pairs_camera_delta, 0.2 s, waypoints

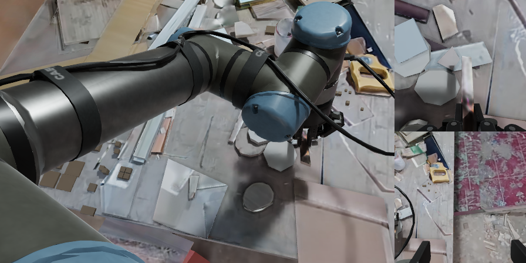R 424 -40 348, 21 2 98, 96 16 -21, 88. L 220 17 728, 19 50 85, 98 -1 -21, 15. Camera 767, -13 -49 -86

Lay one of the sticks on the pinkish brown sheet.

L: position x=+90 y=+93 z=-63 rotation rx=-0.9 ry=+0.1 rz=-0.9 grip=-10
